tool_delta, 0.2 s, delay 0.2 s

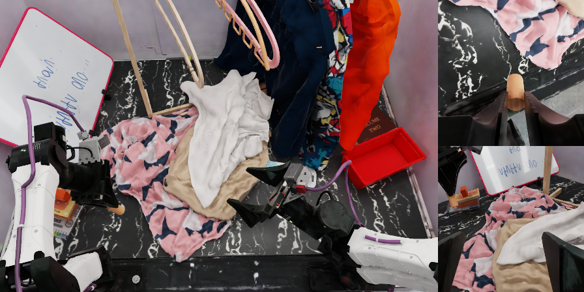R 44 750 339, -83 -23 51, 50 10 86, 90. L -270 807 323, 42 89 20, 91 -41 -11, 20. Camera 957, -1 86 51, 100 1 0

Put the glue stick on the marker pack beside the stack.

R499500500500500500501 L468431491526495506489
